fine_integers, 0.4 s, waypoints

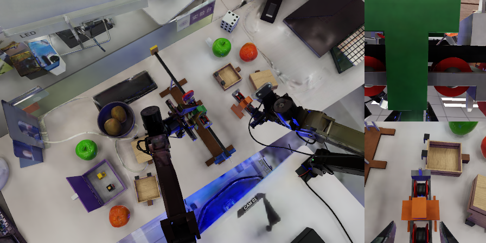R 324 -229 151, 70 2 -72, 1 -100 -2, 39. L 430 -53 179, -11 -95 -28, 99 -10 -5, 22. Camera 277 158 1062, 17 -16 -97, -63 -77 1
32433,-22902,15117,-28930,-41,-11763,3930,42955,-5341,17933,14853,13946,-11680,2190

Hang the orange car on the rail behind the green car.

35651,-22923,12066,-28955,-161,-11808,3838,42957,-5340,17934,14854,13946,-11678,0
